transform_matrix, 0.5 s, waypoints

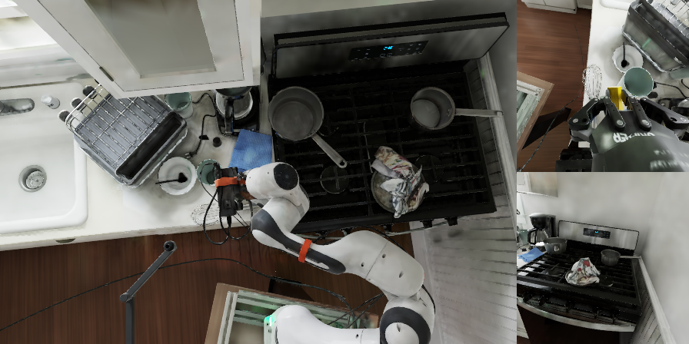R 414 317 154, -11 52 -85, 94 33 8, 32. Camera 292 181 1350, 17 3 -98, 19 -98 0
matrix: -0.320 0.941 -0.106 0.414 0.788 0.327 0.522 0.317 0.526 0.083 -0.846 0.154; gripper: 0.032

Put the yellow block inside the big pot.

matrix: -0.231 0.969 -0.082 0.605 0.877 0.244 0.413 0.216 0.421 0.024 -0.907 0.196; gripper: 0.000
